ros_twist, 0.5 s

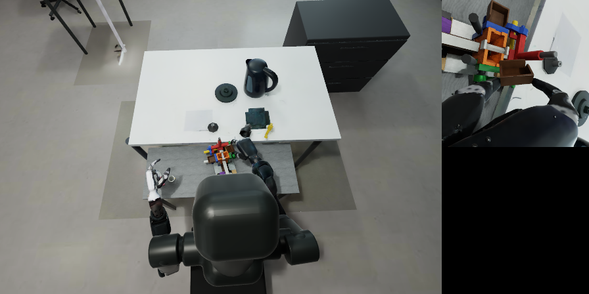R 453 -34 130, 38 49 -79, 75 34 57, 38, tips -1 95 168, -4 155 182, -10 98 117, -31 99 119, -48 100 120. L 357 308 163, 74 -67 -2, 63 68 38, 53, tips -7 102 160, -6 177 167, 8 110 110, 33 113 109, 41 114 111. Camera 40 24 1092, 40 1 -92, -2 -100 -2

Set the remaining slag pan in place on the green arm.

right_twist: {linear: {x: 0.006, y: -0.030, z: -0.029}, angular: {x: 0.23, y: 0.37, z: -0.01}}
right_gripper: {position: 0.000}
right_thumb: {thumb_x: 0.000, thumb_y: 0.000, thumb_z: 0.000}
right_index: {index_x: 0.000, index_y: 0.000, index_z: 0.000}
right_middle: {middle_x: 0.000, middle_y: 0.000, middle_z: 0.000}
right_ring: {ring_x: 0.000, ring_y: 0.000, ring_z: 0.000}
right_little: {little_x: 0.000, little_y: 0.000, little_z: 0.000}
left_twist: {linear: {x: -0.040, y: 0.094, z: 0.001}, angular: {x: -0.03, y: -0.10, z: -0.08}}
left_gripper: {position: 0.050}
left_thumb: {thumb_x: 0.000, thumb_y: 0.000, thumb_z: 0.000}
left_index: {index_x: 0.000, index_y: 0.000, index_z: 0.000}
left_middle: {middle_x: 0.000, middle_y: 0.000, middle_z: 0.000}
left_ring: {ring_x: 0.000, ring_y: 0.000, ring_z: 0.000}
left_little: {little_x: 0.000, little_y: 0.000, little_z: 0.000}
